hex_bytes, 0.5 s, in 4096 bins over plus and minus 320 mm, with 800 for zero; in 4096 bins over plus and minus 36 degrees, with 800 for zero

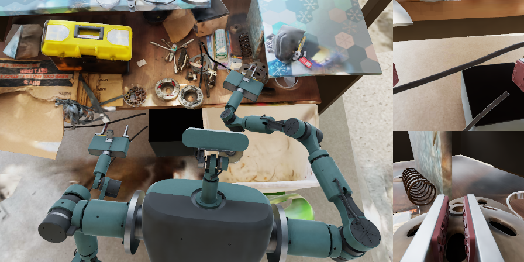R 256 1017 665, 46 18 87, 88 -1 -47, 10. L -347 1130 434, 9 34 94, 100 -1 -9, 86. Camera 1100, 1 94 35, 100 -1 0

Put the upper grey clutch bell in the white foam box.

8487F67CF7FD7CF83BE58800800800800800800000
